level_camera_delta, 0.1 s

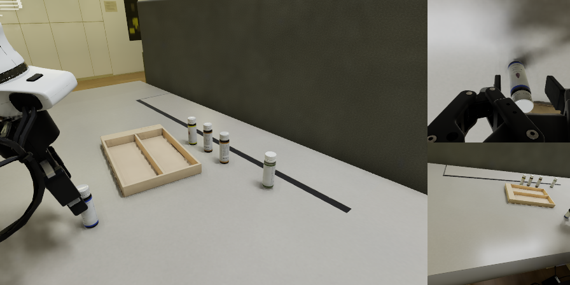R -234 272 345, 18 97 16, -64 -1 77, 55. Camera 334, -1 44 90, 100 1 0

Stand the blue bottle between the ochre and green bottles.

R511513506501500498501
